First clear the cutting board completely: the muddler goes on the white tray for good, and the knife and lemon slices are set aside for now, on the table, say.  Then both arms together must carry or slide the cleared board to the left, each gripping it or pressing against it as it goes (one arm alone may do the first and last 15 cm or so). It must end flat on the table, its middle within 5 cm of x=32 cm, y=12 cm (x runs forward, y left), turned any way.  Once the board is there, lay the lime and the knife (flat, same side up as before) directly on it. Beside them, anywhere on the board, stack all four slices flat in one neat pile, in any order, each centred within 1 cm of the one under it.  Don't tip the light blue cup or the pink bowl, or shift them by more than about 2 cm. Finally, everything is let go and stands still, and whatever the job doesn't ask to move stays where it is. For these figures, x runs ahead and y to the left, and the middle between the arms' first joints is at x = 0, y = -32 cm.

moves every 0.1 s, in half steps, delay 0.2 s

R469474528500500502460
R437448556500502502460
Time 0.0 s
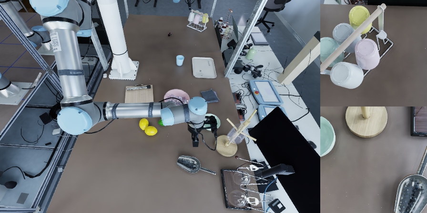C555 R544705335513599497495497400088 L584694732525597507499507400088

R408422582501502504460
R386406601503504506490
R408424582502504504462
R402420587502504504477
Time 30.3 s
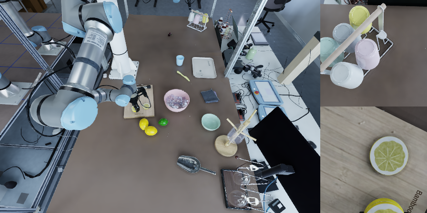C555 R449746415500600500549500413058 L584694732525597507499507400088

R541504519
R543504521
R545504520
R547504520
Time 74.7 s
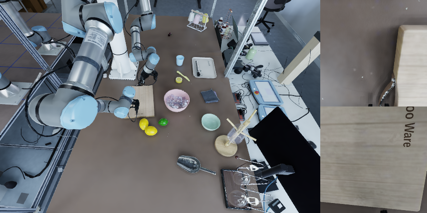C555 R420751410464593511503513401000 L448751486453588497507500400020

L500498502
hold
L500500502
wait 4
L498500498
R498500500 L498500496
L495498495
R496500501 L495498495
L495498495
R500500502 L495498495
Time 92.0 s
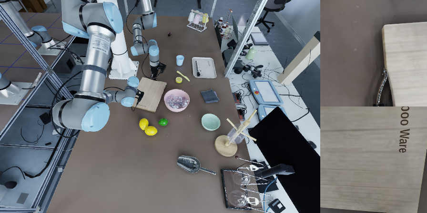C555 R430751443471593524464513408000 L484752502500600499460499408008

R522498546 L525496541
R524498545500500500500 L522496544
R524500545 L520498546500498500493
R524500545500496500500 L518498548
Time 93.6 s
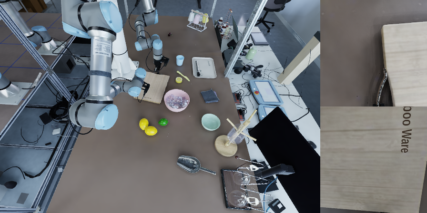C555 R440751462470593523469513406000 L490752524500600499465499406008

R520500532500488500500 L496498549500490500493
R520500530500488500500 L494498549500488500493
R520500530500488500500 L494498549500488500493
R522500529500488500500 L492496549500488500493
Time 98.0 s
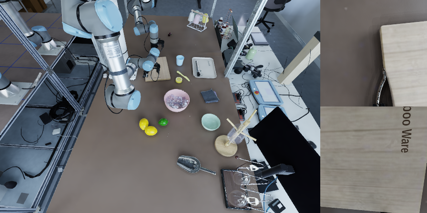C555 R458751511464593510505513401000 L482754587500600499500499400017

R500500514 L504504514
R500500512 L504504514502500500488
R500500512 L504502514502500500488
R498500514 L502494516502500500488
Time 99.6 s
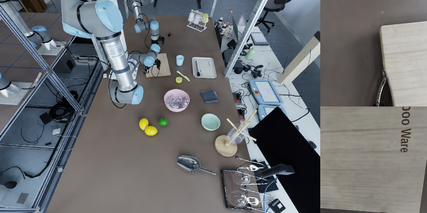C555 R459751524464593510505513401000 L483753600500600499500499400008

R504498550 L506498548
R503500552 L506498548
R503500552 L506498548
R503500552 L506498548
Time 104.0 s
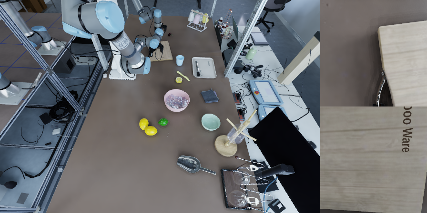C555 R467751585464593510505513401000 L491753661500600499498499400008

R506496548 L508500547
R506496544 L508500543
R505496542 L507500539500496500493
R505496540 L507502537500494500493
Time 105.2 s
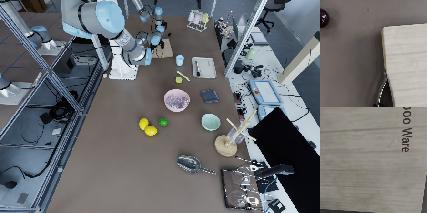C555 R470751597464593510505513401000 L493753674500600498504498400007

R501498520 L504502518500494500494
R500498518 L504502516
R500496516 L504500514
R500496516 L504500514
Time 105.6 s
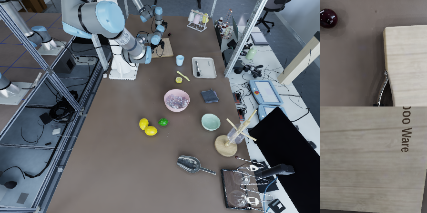C555 R470751599464593510505513401000 L493753675500600499506499400006

R500496514 L502500512500496500494
R500496514 L502500512
R500496514 L502500512
R500496514 L502500512500496500495
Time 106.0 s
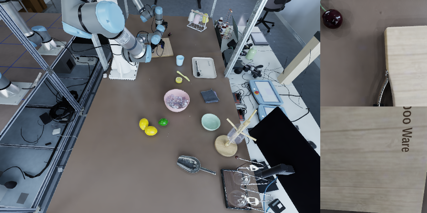C555 R470751600464593510505513401000 L493753677500600498507498400006

R500496514 L504500512
R500496514 L504502512
R500496514 L504502512502496500495
R500496512 L504502512
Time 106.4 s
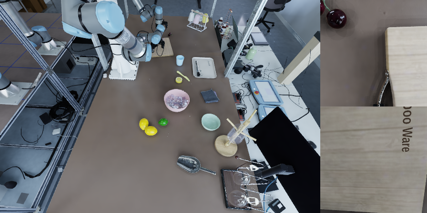C555 R470751601464593510505513401000 L493753678500600498508498400006

R500496512 L504500512
R497496510 L504500512
R497496510 L503500510
R497496508 L501500508500498500514
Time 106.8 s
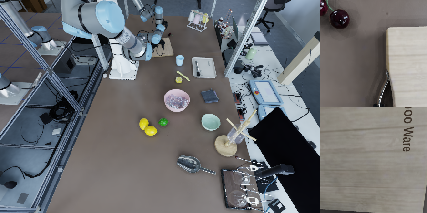C555 R471751602464593510505512401000 L494753678500600498509498400006

R497496506 L501500506500498500510
R497496506 L501500504500498500510
R497496506 L500500502500498500510
R497496506
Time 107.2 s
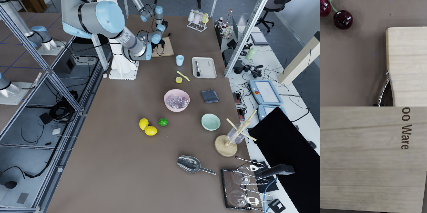C555 R471751602464593510505513401000 L494753679501600499510499400016

R499496504
hold
hold
hold
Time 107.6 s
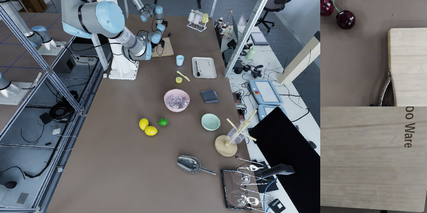C555 R470751603464593510505513401000 L494753680501600499510499401016

hold
R500460498 L500456498
R500420498 L502410498
R504386467500498498500 L508372469500504500500
R510366432 L515350442500508500500
R516366391499496494540 L522354402500512500540
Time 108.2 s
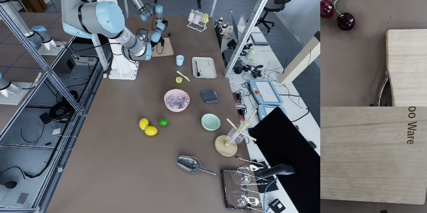C555 R470744604464593510506513401000 L494747679500600499510499401016

R514398401499496494540 L519390415500510500540
R515408381499496494540 L523400394500514500540
R517412367499496492540 L527404378500516500540
R521408348497496492540 L532400359500518500540
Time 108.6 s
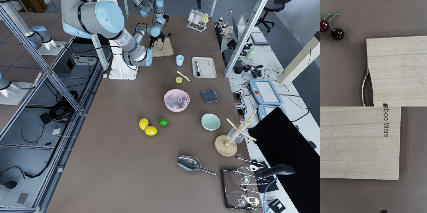C555 R471731595465593510507513401007 L496732670500600499506499400023

R516428375497498492540 L526420386500514500532
R517424367497498492536 L529418379500514500522
R519422361497498492535 L530414373500516500522
R521412346499496490522 L534406357500518500509
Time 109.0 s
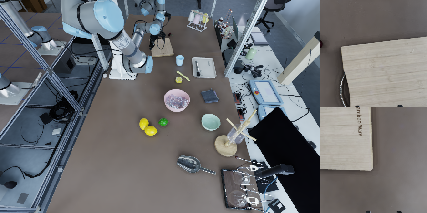C555 R473719578468594509509512401053 L500721654500600499499499400069

R516430375499496492509 L526422386500514500500
R517424367499496492500 L527418378502514500500
R519420361497496492500 L528414371502516500500
R521412346497496490500 L532404357500518500500
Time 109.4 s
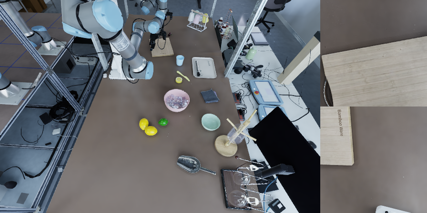C555 R475709563472596508511511401076 L503711639500600499493499400078

R516430375497498492500 L526422386500514500500
R518426369497498492500 L527418380500514500500
R517420363499498492500 L530414373500516500500
R519412348499496492500 L532404359500518500500
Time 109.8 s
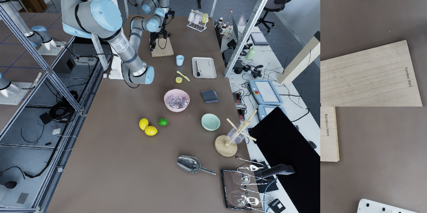C555 R476701548474596507513510401076 L507702625500600499487499401078

R515428377499496494500 L526422386500514500500
R516424369497496492500 L529418377500514500500
R517420363497496492500 L530416373500516500500
R519410348497496490500 L534406359500518500500
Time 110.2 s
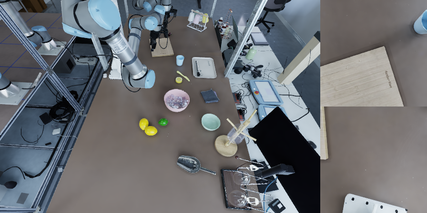C555 R479690531478597506515509402076 L510691608500600499480499402078

R515428377497498492500 L528424386500514500500
R511450412 L518444421502510500500
R505472447 L510468454
R502488471 L505484479
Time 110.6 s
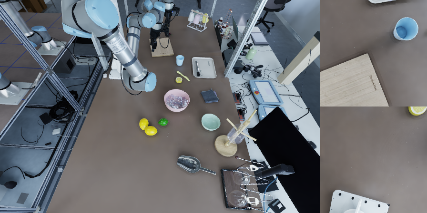C555 R481680516481598505516508402076 L514682593500600499474499404078

R502496484 L505492491
R501498490 L504496498
R501500494
hold
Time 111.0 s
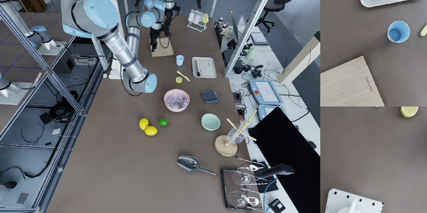C555 R481679512482598504516507402076 L514680590499600500473500404078

hold
hold
hold
hold
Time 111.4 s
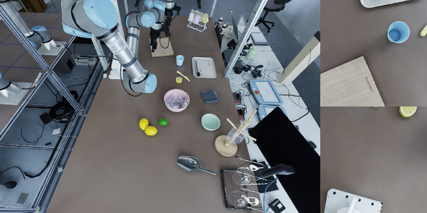C555 R481679512482598504516507402076 L515679590500600500473500404078

R505506495
R515522472
R530544438502498498500
R547568393499498494500
R559588345499496492500
R566602302499496490500
R564606262498494488500
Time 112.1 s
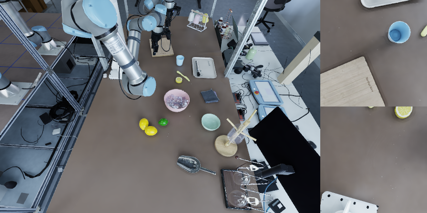C555 R485685503483598504517507402076 L515680590500600500473500404078

R548580306499496492500
R537574286499496490500
R525566271499496490500
R514560246499496490500
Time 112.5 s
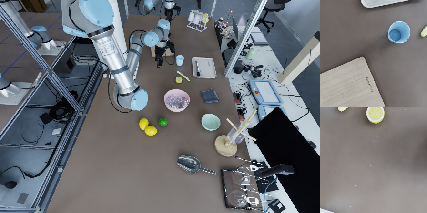C555 R492697478487599503519505402076 L515679590500600500473500404078

R506544296499496492500
R494534295499496492500
R483524305499496492500
R474516310499496492500
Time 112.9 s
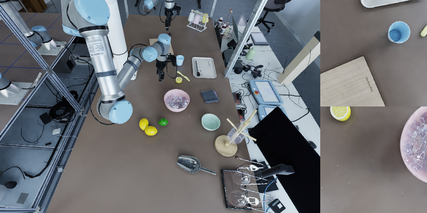C555 R494704451490600502521504402076 L515679590500600500473500404078

R470510330499496492500
R473504368499498494500
R481500414
R488498451
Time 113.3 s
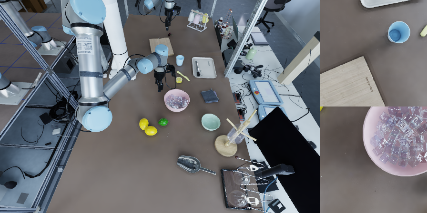C555 R492706431493600501522503402076 L515679590500600500473500404078

R493498477
R497498490
R499498496
hold
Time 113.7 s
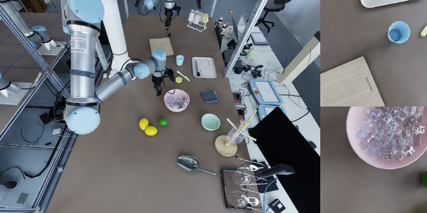C555 R490706423494600501522503403076 L515679590500600500473500404078

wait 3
R503508494
R514530470
R524560434499498496500
R532594389
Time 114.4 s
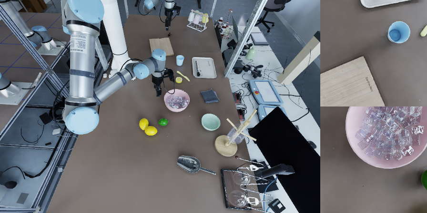C555 R490706422495600502523503403076 L515679590500600500473500404078

R533618349499496492500
R525630319497496492500
R513630305497496492500
R501614314497496492500
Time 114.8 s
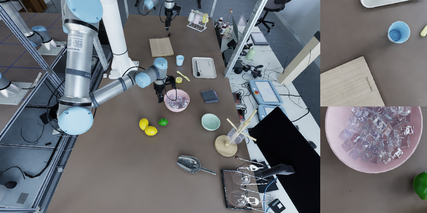C555 R494717409497600501524502403076 L515679590500600500473500404078

R493588348497498494500
R491560394
R494536434
R495520464
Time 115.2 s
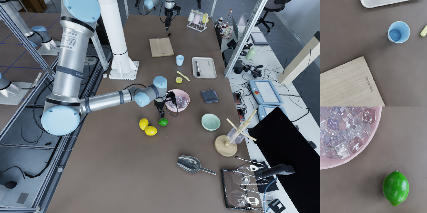C555 R495730389500600500525500403076 L515679590500600500473500404078

R497510480
R499506490
R499504494
R499502496
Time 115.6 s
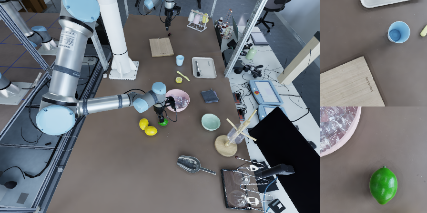C555 R494732385500600500525500403076 L515679590500600500473500404078

hold
hold
hold
L503504496
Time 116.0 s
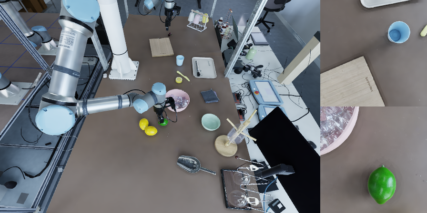C555 R494732384500600500525500403076 L515679590500600500473500404078

L512514480
L525530459500502500500
L541548428500504500500
L558568400500508500500
L570588372500510500500
L579606347500512500500
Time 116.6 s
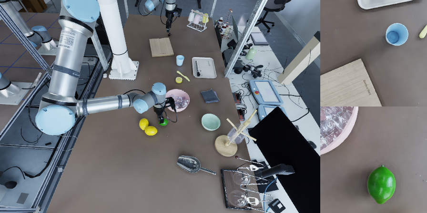C555 R494733384500600500525500403076 L518684585499600500471500404078

L583620326500514498500
L581632310500514498500
L575640299500516498500
L566646292500516500500
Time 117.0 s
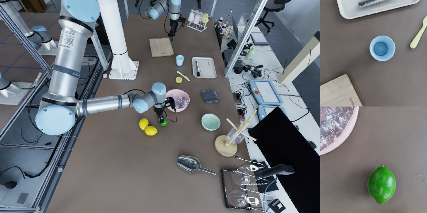C555 R494732384500600500525500403076 L526695569500600500467500405078

L546612341500512500500
L536612340500512500500
L526612341500512500500
L521618330500514500500
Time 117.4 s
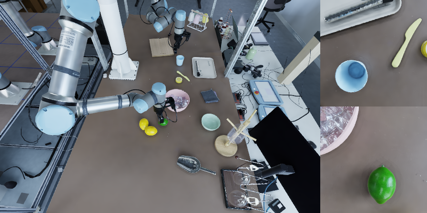C555 R494732384500600500525500403076 L535713544500600500461500408078

L512620327500514500500
L503616332500514500500
L494606345500514500500
L487594365500512500500
